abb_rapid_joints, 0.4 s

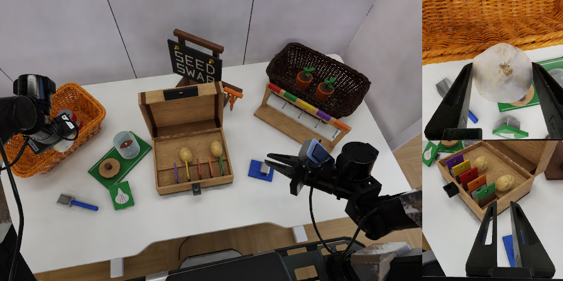R joints 12 91 -5 -63 36 -13, 262 -179 183, 62 72 -31, 76 -65 0, 16. L joints -2 126 -98 44 11 -33, 440 336 138, 32 17 -93, 51 -86 2, 60. Camera 45 7 757, 46 -9 -89, -18 -98 0
T_ROB_R: MoveAbsJ [12.0,90.5,-4.8,-62.6,36.3,-13.2], vmax, fine, tool0;
T_ROB_R: g_MoveTo 15.6;
T_ROB_L: MoveAbsJ [-2.1,125.6,-97.9,44.4,10.5,-32.6], vmax, fine, tool0;
T_ROB_L: g_MoveTo 59.8;

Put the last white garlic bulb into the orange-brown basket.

T_ROB_R: g_MoveTo 15.0;
T_ROB_L: MoveAbsJ [5.8,131.2,-108.6,51.0,8.5,-29.4], vmax, fine, tool0;
T_ROB_L: g_MoveTo 19.0;
